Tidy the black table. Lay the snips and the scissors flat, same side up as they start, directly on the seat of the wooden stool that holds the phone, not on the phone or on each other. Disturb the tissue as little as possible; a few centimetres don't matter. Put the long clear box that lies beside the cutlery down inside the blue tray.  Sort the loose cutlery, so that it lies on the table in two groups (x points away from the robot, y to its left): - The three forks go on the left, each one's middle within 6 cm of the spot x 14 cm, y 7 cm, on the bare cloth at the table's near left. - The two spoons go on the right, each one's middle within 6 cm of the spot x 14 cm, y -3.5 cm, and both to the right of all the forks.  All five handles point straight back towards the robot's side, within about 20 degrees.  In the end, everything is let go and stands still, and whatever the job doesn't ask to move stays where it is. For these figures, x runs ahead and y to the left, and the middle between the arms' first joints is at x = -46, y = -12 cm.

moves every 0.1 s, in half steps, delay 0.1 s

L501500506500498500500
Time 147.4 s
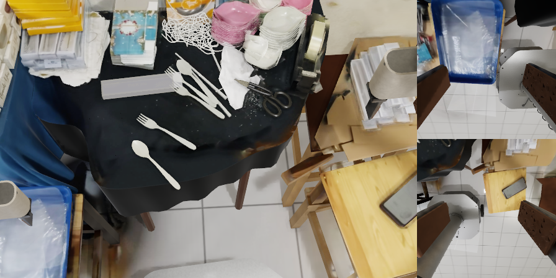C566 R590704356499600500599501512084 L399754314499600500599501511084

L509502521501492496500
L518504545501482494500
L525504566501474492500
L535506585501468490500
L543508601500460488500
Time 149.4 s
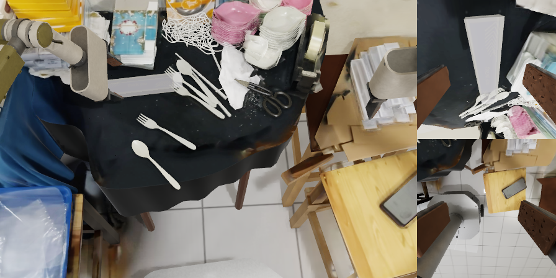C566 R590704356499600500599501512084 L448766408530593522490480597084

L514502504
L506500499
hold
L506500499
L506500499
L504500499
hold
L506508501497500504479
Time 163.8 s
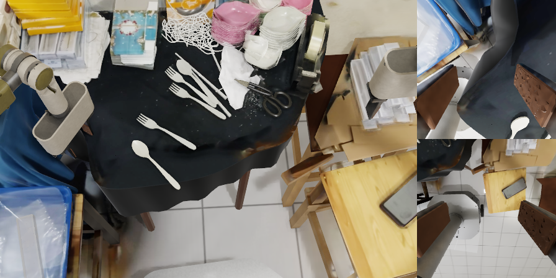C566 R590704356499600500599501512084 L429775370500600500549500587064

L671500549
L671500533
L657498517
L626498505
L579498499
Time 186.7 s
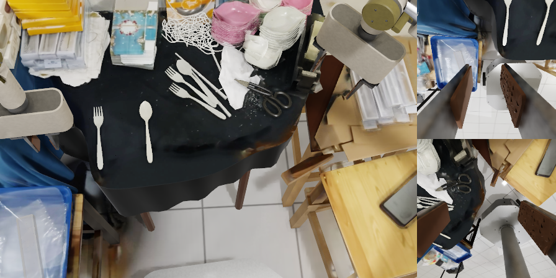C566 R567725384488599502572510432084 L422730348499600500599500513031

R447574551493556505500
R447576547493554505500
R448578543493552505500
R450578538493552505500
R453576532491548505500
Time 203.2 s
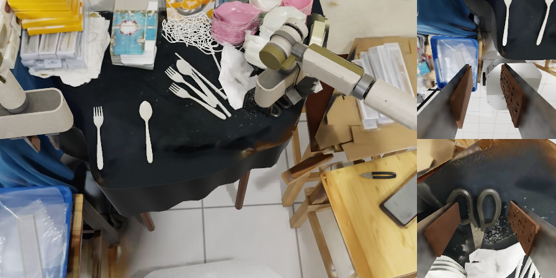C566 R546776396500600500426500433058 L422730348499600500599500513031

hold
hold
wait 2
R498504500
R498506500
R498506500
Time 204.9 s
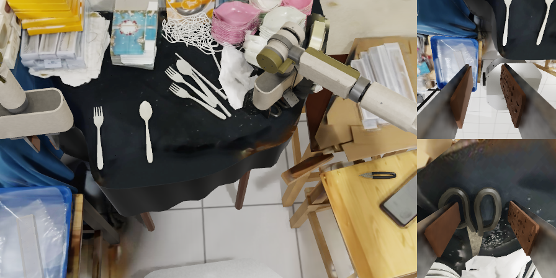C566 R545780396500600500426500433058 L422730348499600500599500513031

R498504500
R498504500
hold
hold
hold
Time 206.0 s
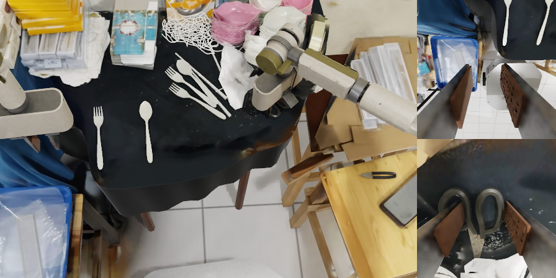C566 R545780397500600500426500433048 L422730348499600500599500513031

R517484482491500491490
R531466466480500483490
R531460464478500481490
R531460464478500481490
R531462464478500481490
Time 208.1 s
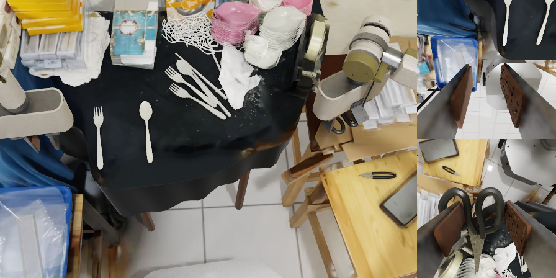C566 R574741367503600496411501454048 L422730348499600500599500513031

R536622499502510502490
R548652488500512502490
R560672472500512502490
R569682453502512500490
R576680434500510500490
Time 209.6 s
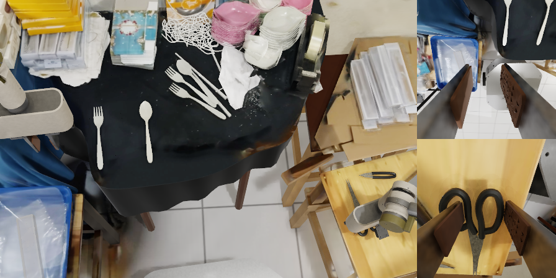C566 R608826331500600500406500465048 L422730348499600500599500513031

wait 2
R500502500
R500504498
R500506498
R500506500
R500504500
R500504500
R500506502
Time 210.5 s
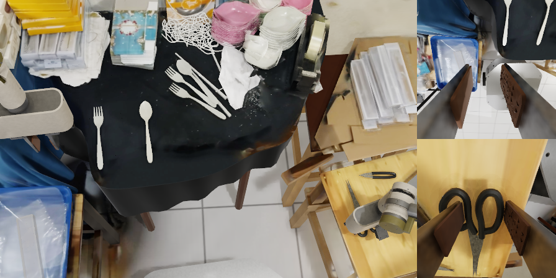C566 R608827331500600500406500465048 L422730348499600500599500513031

R500506500
R500506500
R500506500
R500504500
R500504500
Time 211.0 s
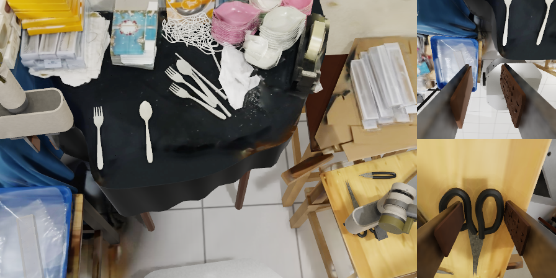C566 R608828331500600500406500465048 L422730348499600500599500513031

R500506500
R500506500
R500500500
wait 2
R500498500
R500496500
hold
R500500500500500500514
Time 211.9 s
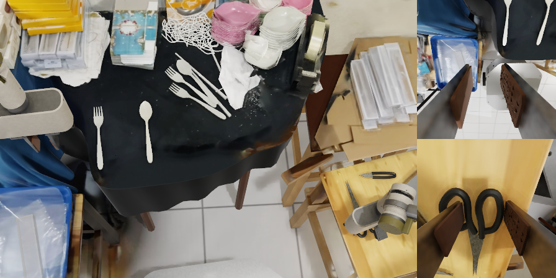C566 R608829331500600500406500465048 L422730348499600500599500513031

R500500500500500500508
hold
hold
hold
hold
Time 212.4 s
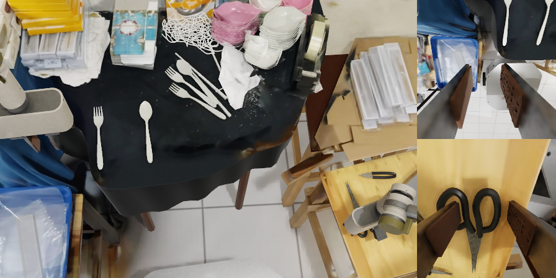C566 R608829330500600500406500465056 L422730348499600500599500513031

hold
R500470500
R500440500
R477424521
R452420540
R437418550
R437418548
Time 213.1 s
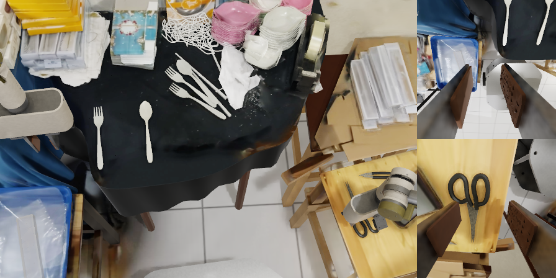C566 R602812335501600499406500465056 L422730348499600500599500513031

R437416548
R439416548
R439418550
R439418550
R437416548
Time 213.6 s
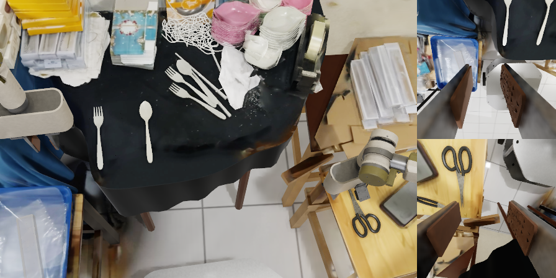C566 R587791346501600499406500465056 L422730348499600500599500513031

R437416546
R439416546
R439418548
R439418548
R438416544
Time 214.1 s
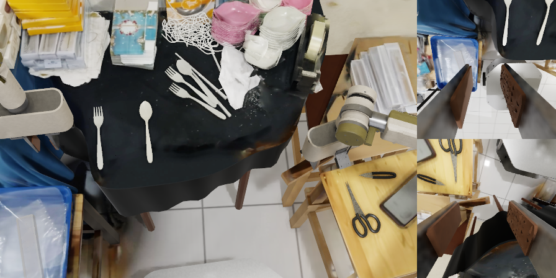C566 R571770358501600499406500465056 L422730348499600500599500513031

R462450525
R489486509
hold
hold
R491502509502498500500
R465506536503496505500
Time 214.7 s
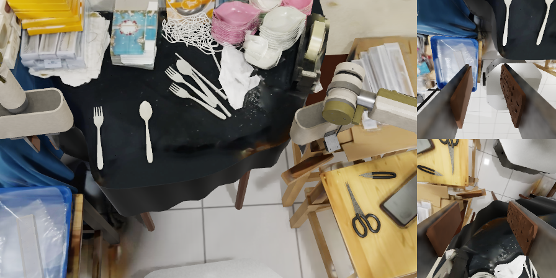C566 R565761363501600500407501464056 L422730348499600500599500513031

R430514567507492509500
R399520591512488514500
R375524606516484514500
R362526612518482515500
R352526609520480513500
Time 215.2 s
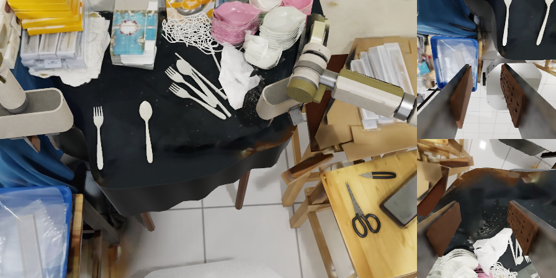C566 R541765385489599511411495454056 L422730348499600500599500513031

R353526601523480511500
R357524586523480511500
R371520569521482507500
R394516552518486504500
R421512534514490504500
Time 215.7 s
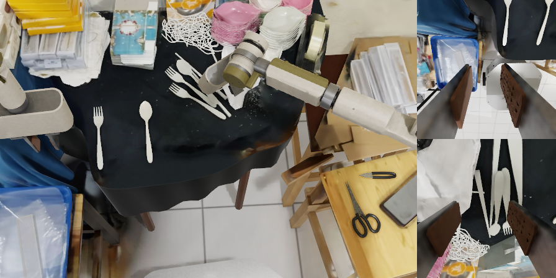C566 R506771410476593528421498439056 L422730348499600500599500513031

R453506518508494501500
R483502506
R496500499
hold
hold
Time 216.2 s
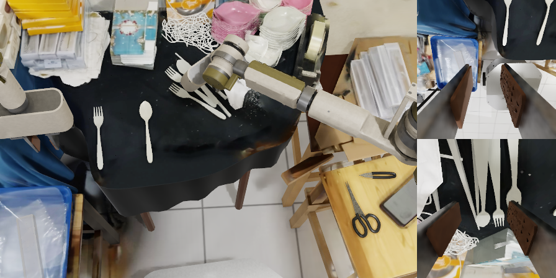C566 R497772413474591531423500436056 L422730348499600500599500513031

hold
R499500504500500500462
R497498506500500500462
R495496505500500500483
R495498503
R497498506
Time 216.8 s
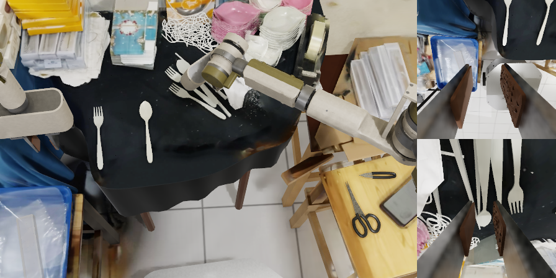C566 R497772414474591531423500436020 L422730348499600500599500513031

R497500504
R498502502
R498504502
R498504502
R498504500
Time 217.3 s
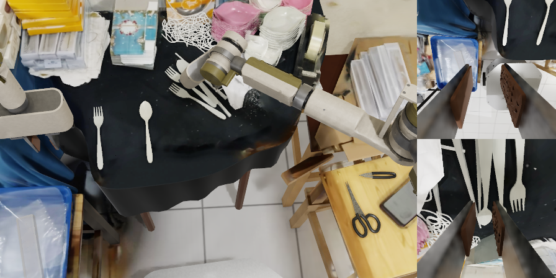C566 R496772415474591531423501436019 L422730348499600500599500513031

R498506500
R500506502
R500504502
R498504502
R498504502
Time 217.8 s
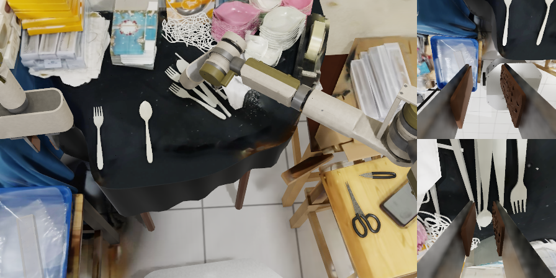C566 R496773416474591531423500436019 L422730348499600500599500513031

R498504500
hold
hold
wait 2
R500504502
R497506504
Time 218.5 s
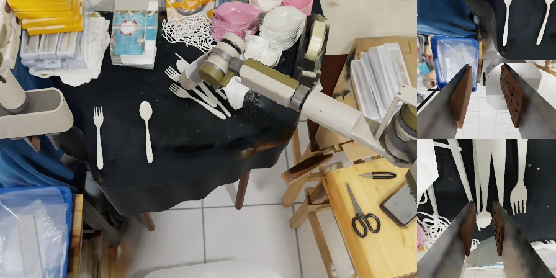C566 R496774416474591531423500436019 L422730348499600500599500513031

R498506502
R498506500
R498506502
R498506502
R498504500
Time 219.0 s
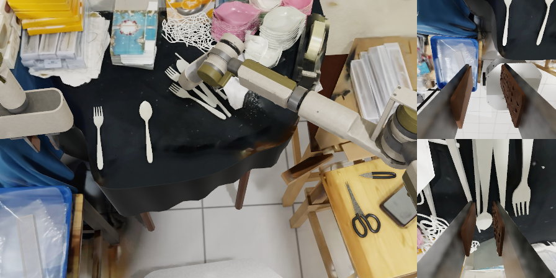C566 R495775416474591531423500436019 L422730348499600500599500513031

R498504500
R500504502
R498504502
R498504502
R498506500
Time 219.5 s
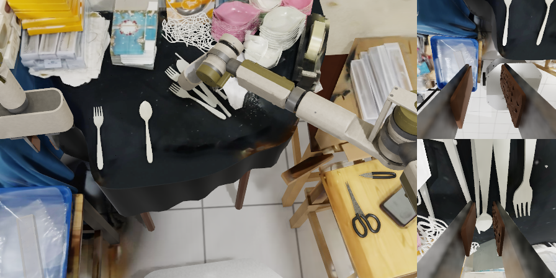C566 R495776417474591531423500436019 L422730348499600500599500513031

R500506500
R498504502
R498504502
hold
hold
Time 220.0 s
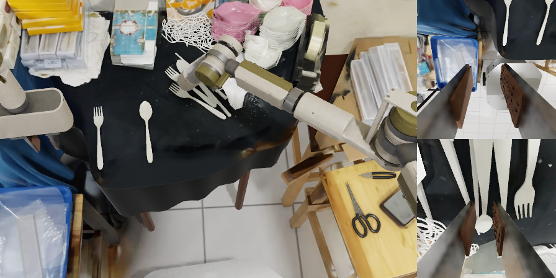C566 R494777417474591531423500436019 L422730348499600500599500513031

hold
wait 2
R500500500500500500481
R500500500500500500481
hold
hold
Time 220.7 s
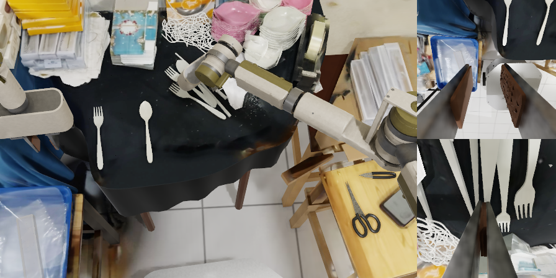C566 R494778417474591531423500436000 L422730348499600500599500513031

hold
R500454500
R500408500
R494404469502516500500
R491424432502532500500
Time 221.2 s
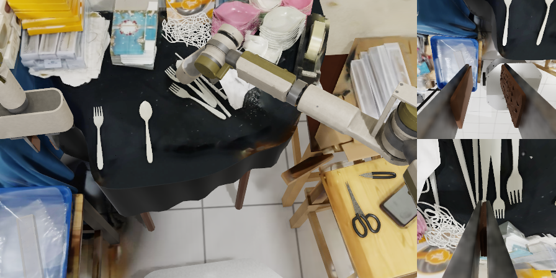C566 R494766415475591532421500438000 L422730348499600500599500513031

R489432418502534500500
R489430420502534500500
R492458455500518500500
R495486491
hold
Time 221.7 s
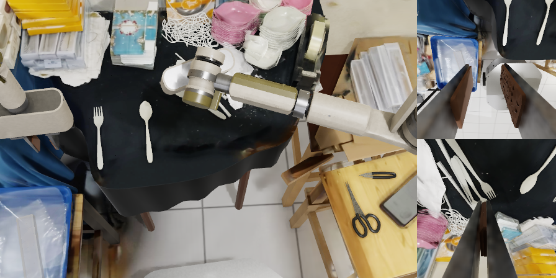C566 R492752399484591537409500459000 L422730348499600500599500513031

hold
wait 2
R500500500500500500526
R500500500500500500526
R500500500500500500511
hold
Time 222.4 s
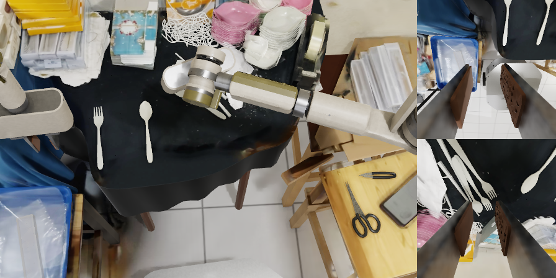C566 R492752399484591537408500460026 L422730348499600500599500513031

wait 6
R503510505500496500500
R512532514500488500500
R525558526498478500500
R536576533498472500500
R540582532500474500500
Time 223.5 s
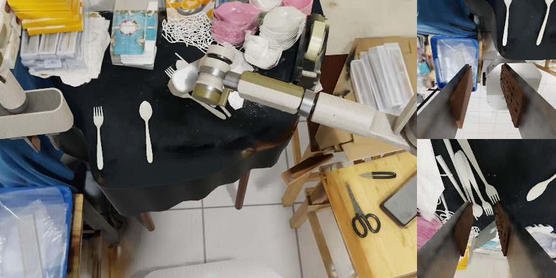C566 R495760403479591535415501448026 L422730348499600500599500513031

R537572525500478500500
R526548516500486500500
R513520506
R504504501
hold
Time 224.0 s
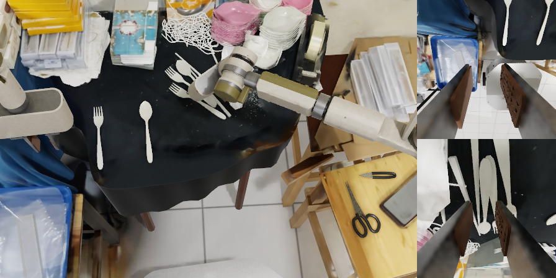C566 R501773407475592531423500436026 L422730348499600500599500513031

hold
hold
R492498511500502500489
R487496518500502500489
R483496518
R484496516
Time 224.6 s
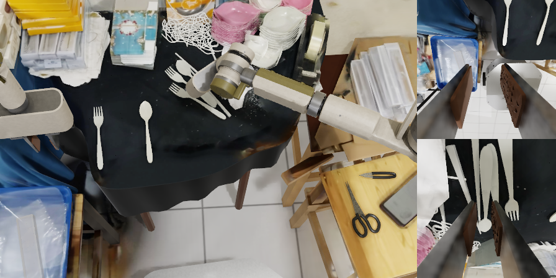C566 R500772410475592532422500437016 L422730348499600500599500513031

R486496514
R488496515
R488498513
R488498511
R491498509
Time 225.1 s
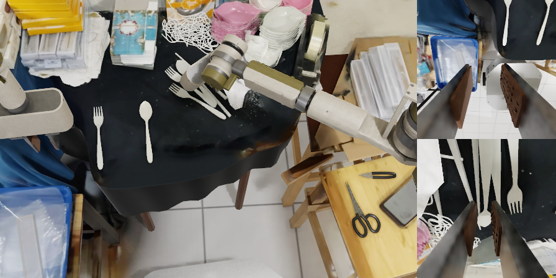C566 R497772414475592532422500437016 L422730348499600500599500513031

R493496509
R493496507
R493498507
R495502505
R495506503
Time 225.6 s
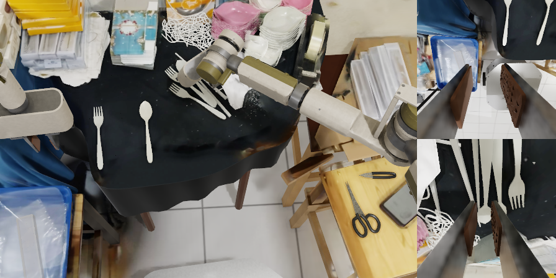C566 R495771416475592532422500437016 L422730348499600500599500513031

R498506502
R498506500
R498506502
R498504502
R498504502
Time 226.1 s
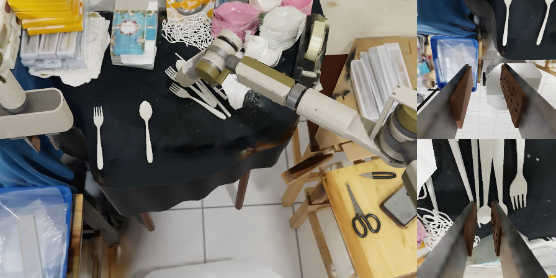C566 R494772417475591532422500437016 L422730348499600500599500513031

R500504502
R500504502
R498504502
R498504500
R498506500
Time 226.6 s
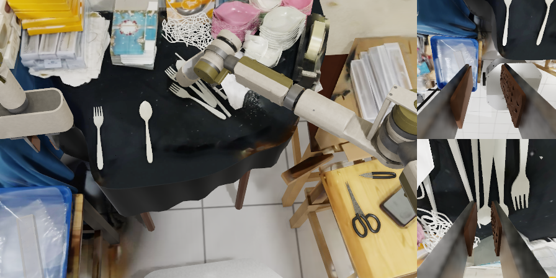C566 R494773417475591532422501437016 L422730348499600500599500513031

R500506502
R498504502
R498504502
hold
hold
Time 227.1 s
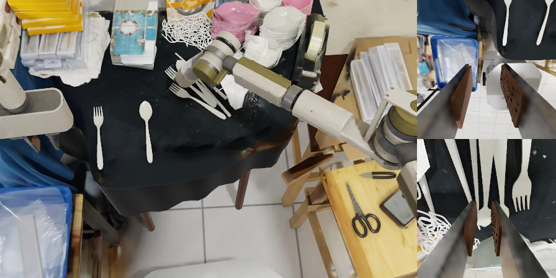C566 R494775418475591532422501437016 L422730348499600500599500513031

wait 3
R500502500
R500504500
R500504500
R500504500
R500506502
R498506502
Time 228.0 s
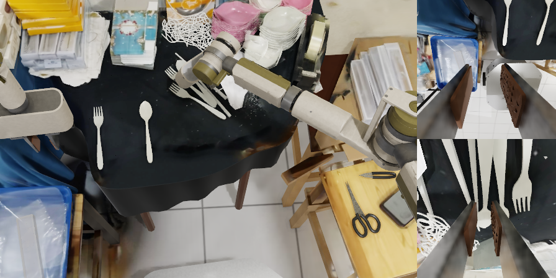C566 R494776418475591532422500437016 L422730348499600500599500513031

R498506500
R498504500
R500504500
R500504500
R498506500
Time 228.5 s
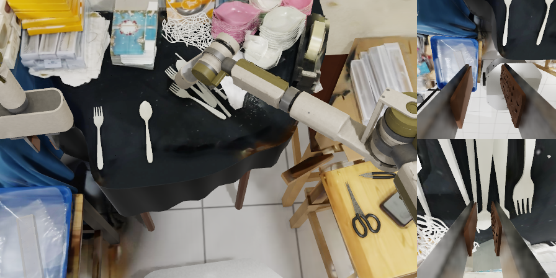C566 R493777418475591532422500437016 L422730348499600500599500513031

R498506500
R500506500
R500504502
R498504502
R498506500
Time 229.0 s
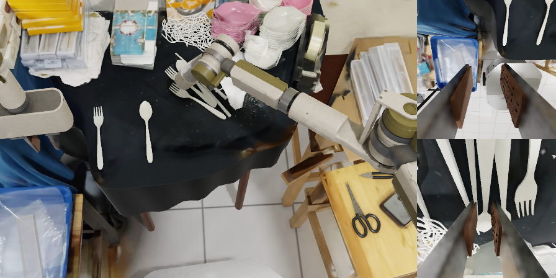C566 R493778418475591532422500437016 L422730348499600500599500513031

R500504500
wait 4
R500502500
R500504500
R500504500
hold
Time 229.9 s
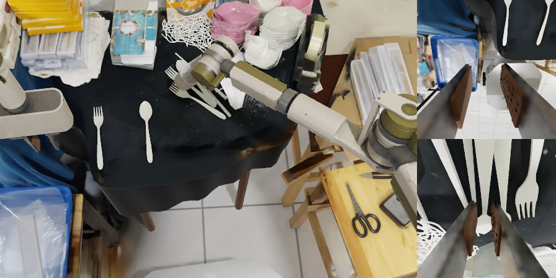C566 R493779418475591532422500437016 L422730348499600500599500513031

hold
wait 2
R498500498500502500484
R500500500500502500484
R500500500500500500494
R500500500500500500494
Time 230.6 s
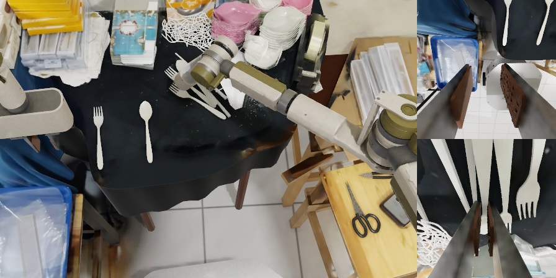C566 R493779418475591532422501438006 L422730348499600500599500513031

R500500500500500500494
R500454500
R500408500
R496406469502516500494
R495424433502532500494
R497432419500534500494
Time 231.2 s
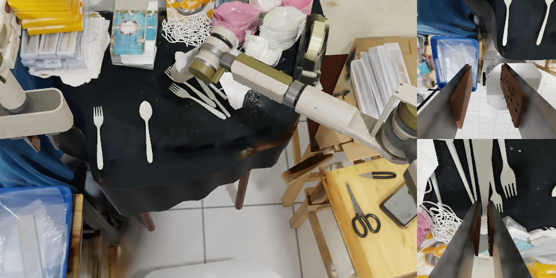C566 R492764412478591534416500445006 L422730348499600500599500513031

R495430421502534500494
R494458457502518500494
R495488491
R502500500
hold
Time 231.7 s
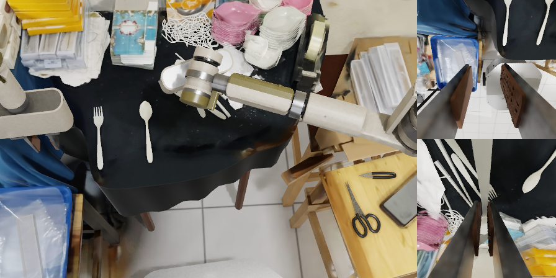C566 R491754400484591538408500461006 L422730348499600500599500513031

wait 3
R493516493500504500494
R471558474498516498494
R448600449498526498494
R432614424500528500494
R436600421500526500494
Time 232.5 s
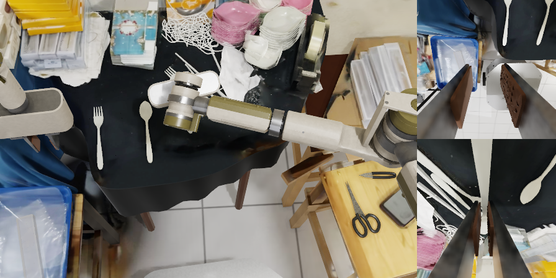C566 R484767394490591540403501476006 L422730348499600500599500513031

R455566441500516502494
R479528473
R497506494
hold
hold
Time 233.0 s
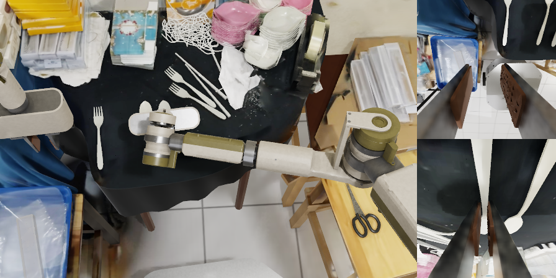C566 R477779384494591541401499485006 L422730348499600500599500513031

hold
R500500500500500500524
R500500500500500500524
R500500500500500500511
hold
hold
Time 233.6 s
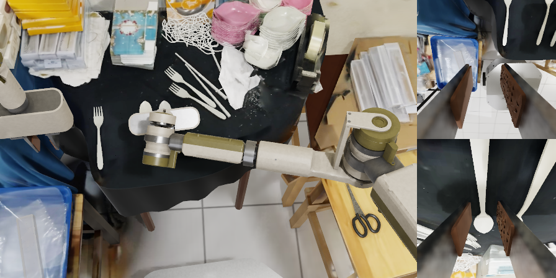C566 R477779384494591541401499485029 L422730348499600500599500513031

hold
R500470500
R500440500
R499456504502462482500
R499486504505422464500
R500500500505414462500
